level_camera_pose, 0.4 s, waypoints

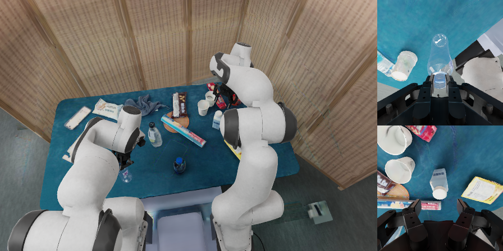R 187 988 711, -18 94 -29, 85 0 -52, 65. L -312 996 364, -31 89 -34, 74 0 -67, 19. Camera 1190, 0 87 50, 100 -1 0
R547747428482594471585500448065 L422749341469589466574500433019

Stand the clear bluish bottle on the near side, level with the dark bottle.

L425751341472591469574500433000
